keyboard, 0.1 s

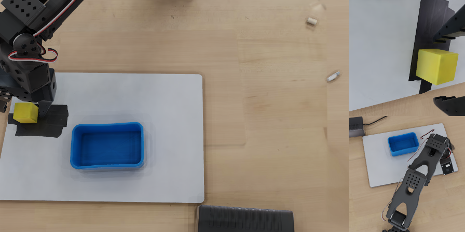R -220 421 147, -24 94 -25, 97 23 -4, 44. Camera 446, 0 95 31, 100 0 0

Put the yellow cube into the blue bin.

> a1 x1
